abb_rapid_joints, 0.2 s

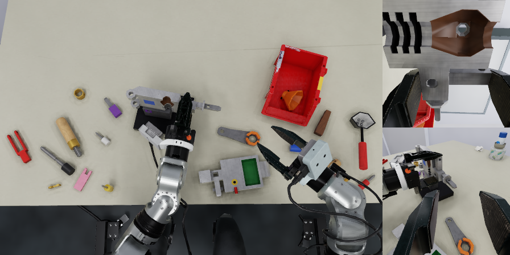R joints -10 -48 -29 -24 49 44 50, 297 -145 186, 61 79 -12, 79 -61 0, 41. L joints -24 -2 -28 -7 -83 -23 24, 380 22 122, 99 -10 -1, 0 -1 100, 61. Camera 137 -6 823, 26 2 -97, 8 -100 0
T_ROB_R: MoveAbsJ [-10.1,-48.2,-28.9,-24.0,49.3,43.5,49.6], vmax, fine, tool0;
T_ROB_R: g_MoveTo 41.1;
T_ROB_L: MoveAbsJ [-23.6,-1.9,-28.1,-7.3,-83.1,-23.4,24.0], vmax, fine, tool0;
T_ROB_L: g_MoveTo 61.1;

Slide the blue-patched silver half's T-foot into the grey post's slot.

T_ROB_R: g_MoveTo 40.4;
T_ROB_L: MoveAbsJ [-24.5,-2.1,-29.9,-6.2,-83.0,-25.6,24.1], vmax, fine, tool0;
T_ROB_L: g_MoveTo 46.4;
